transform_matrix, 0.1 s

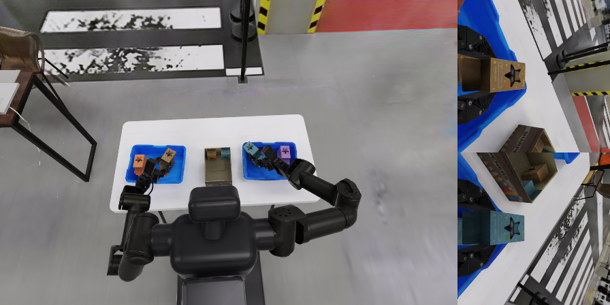R 508 -230 143, 69 45 -56, 65 -73 21, 50. L 485 269 131, 79 -33 -52, -47 -87 -15, 50. Camera -140 -38 1397, 46 -3 -89, -5 -100 1
right matrix: 0.317 0.646 0.694 0.508 0.503 -0.735 0.455 -0.230 0.804 0.205 -0.558 0.143; gripper: 0.050
left matrix: 0.400 -0.466 0.789 0.485 -0.357 -0.872 -0.334 0.269 0.844 -0.148 -0.515 0.131; gripper: 0.050

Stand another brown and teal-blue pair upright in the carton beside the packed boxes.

right matrix: 0.264 0.667 0.696 0.507 0.587 -0.684 0.433 -0.206 0.765 0.295 -0.572 0.169; gripper: 0.046
left matrix: 0.364 -0.499 0.787 0.485 -0.437 -0.837 -0.329 0.260 0.822 -0.225 -0.523 0.140; gripper: 0.045
